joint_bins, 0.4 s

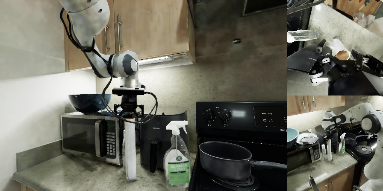R joints -26 12 30 -109 -4 119 -15, 594 30 248, -3 4 -100, -35 93 4, 79. Camera 6 -292 391, 93 38 0, 38 -92 -3

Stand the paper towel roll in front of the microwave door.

127 128 129 128 127 128 129 230
